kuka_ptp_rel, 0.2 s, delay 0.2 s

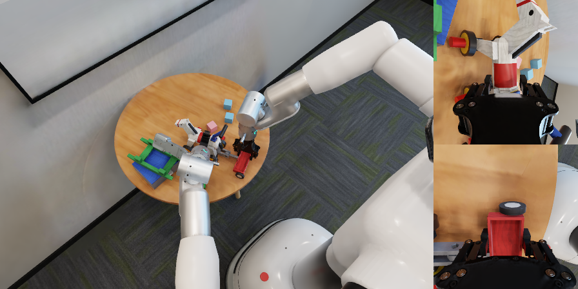R joints 97 1 -133 -68 -137 -22 -50, 435 -31 40, -4 -3 -100, -89 -45 5, 39. L joints -36 35 49 -87 -123 16 39, 538 70 101, 54 -50 -68, 31 -64 71, 43. Camera 134 358 932, 38 -33 -86, -64 -77 0

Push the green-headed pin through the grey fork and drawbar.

R: GRIP(0.0)
L: PTP_REL {A1 3.80, A2 9.22, A3 3.36, A4 -6.56, A5 15.88, A6 0.53, A7 -12.25}
L: GRIP(25.6)
